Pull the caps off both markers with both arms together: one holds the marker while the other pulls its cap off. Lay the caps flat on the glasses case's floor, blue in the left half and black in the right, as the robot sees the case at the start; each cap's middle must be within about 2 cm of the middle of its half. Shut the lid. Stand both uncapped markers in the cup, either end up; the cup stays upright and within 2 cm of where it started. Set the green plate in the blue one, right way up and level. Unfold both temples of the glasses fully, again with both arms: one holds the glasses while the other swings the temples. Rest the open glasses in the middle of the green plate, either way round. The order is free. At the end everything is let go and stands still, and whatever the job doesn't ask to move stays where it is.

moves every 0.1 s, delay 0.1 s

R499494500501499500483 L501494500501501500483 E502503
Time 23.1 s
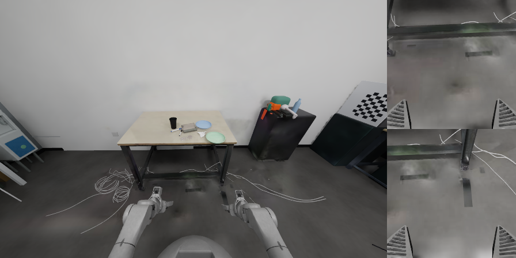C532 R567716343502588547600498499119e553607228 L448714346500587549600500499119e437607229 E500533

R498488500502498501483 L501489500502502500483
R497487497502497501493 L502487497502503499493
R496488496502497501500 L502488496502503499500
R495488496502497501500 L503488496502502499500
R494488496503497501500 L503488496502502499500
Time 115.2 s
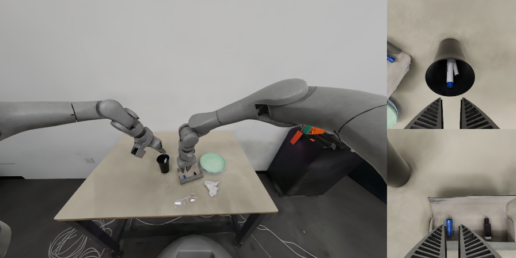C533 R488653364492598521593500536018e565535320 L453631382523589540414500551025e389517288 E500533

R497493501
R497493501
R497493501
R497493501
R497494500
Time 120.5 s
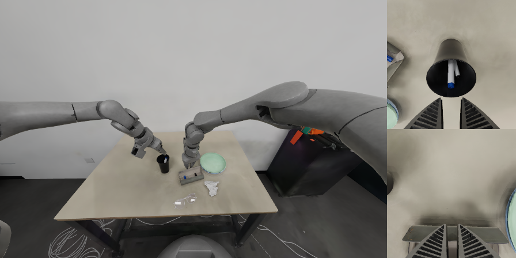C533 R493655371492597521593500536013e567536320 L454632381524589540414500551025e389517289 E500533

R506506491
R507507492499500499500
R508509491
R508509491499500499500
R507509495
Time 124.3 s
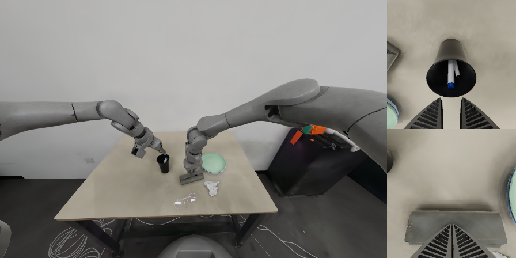C533 R497657362493598520594500535000e573535319 L454632381524589540414500551025e389517289 E500533

R504508497
R503506498
R503500500
R502494501
R501488503
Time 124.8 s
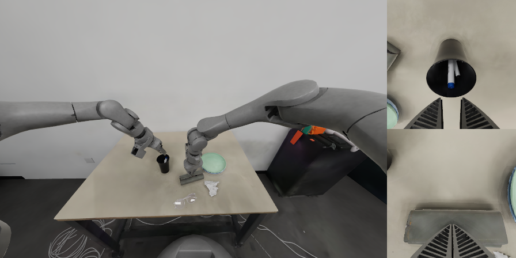C533 R497658361493598519594500535000e573535319 L454632381524589540414500551025e389517289 E500533

R500489504
R499488504
R499485503
R498483503
R498483503
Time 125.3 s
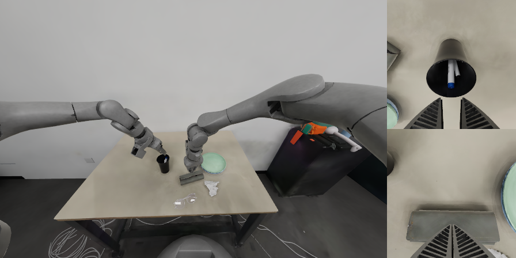C533 R498652362493598519594499535000e573532319 L454632381524589540414500551025e389517289 E500533

R499488502
R499494501
R499497500
R499498500e499494500
R499498500
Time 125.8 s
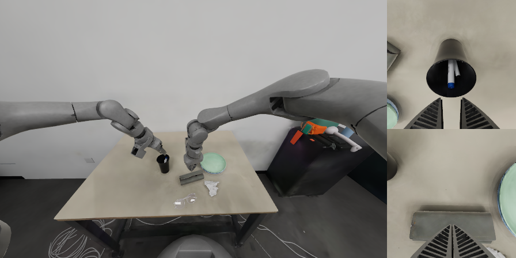C533 R497649363493598519594500535000e574530319 L454632381524589540414500551025e389517289 E500533

hold
hold
hold
L501500499e500500500
L503501498499499498500e500501500
L506503497498498496500e500501500
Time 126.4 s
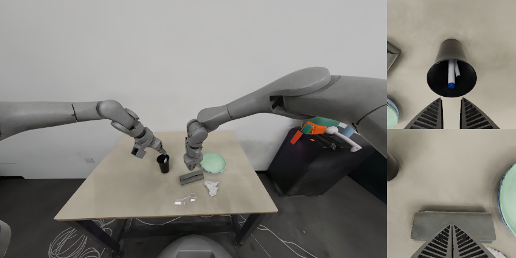C533 R497648363493598519593500535000e573528319 L454632381524589540414500551025e389517289 E500533

L509504495497496494500e500502501
L513505493496494493500e500503501
L514505494495493492500e500504502
L514507493494491491500e501505502
L516507492493490490500e501506502
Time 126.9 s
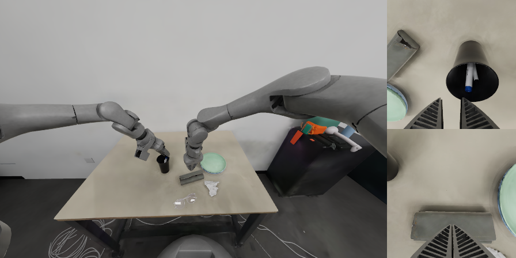C533 R497648363493598519593500535000e573528319 L461633378532588536411515542025e390518289 E500533

L516508492492488490500e501506502
L515508493491486489500e501507503
L514508494491485489500e501507502
L512509495490483489500e501508502
L510510495488482488500e501508503
